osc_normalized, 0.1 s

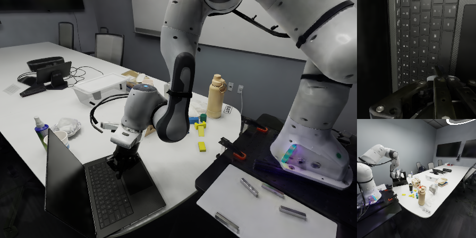R 451 397 70, 12 37 -92, -27 -88 -39, 0. Camera 3 593 605, 54 -64 -54, -76 -66 1

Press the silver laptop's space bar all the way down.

[0.000, 0.002, -0.022, 0.000, 0.000, 0.000, 0.99]
